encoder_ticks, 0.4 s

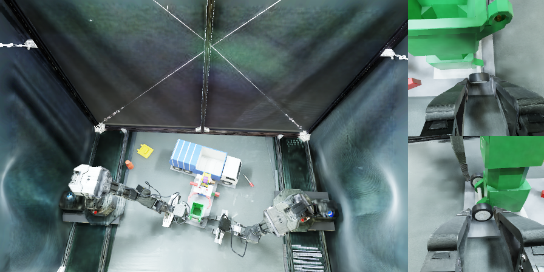R joints 26 34 45 44 -70 -7, -70 -20 26, 25 94 -23, 97 -25 -1, 26. L joints -3 10 51 28 -17 -21, -48 69 26, -18 -68 -71, -97 23 2, 28. Camera -218 11 1257, 44 -2 -90, 3 -100 3
2345,2438,2561,2546,1253,1970,26,2010,2157,2628,2363,1860,1813,28

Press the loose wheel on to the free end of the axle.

2345,2438,2562,2546,1255,1970,18,2008,2163,2616,2371,1866,1805,0
